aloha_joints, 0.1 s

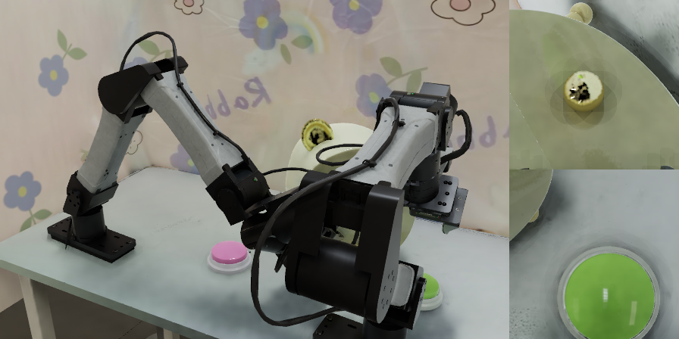R joints 1 33 42 -68 -1 -2, 157 -303 161, 52 3 -85, 6 -100 0, 83. L joints -91 122 77 -10 -56 56, 135 -164 79, 83 -32 -46, -31 42 -85, 44. Camera -587 -455 549, 78 49 -39, 53 -85 0
[-1.580, 2.137, 1.353, -0.183, -0.981, 0.977, 0.45, 0.016, 0.574, 0.734, -1.181, -0.024, -0.036, 0.84]

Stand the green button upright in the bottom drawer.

[-1.596, 2.178, 1.388, -0.184, -0.986, 0.958, 0.46, -0.016, 0.522, 0.598, -1.114, -0.016, -0.022, 0.85]
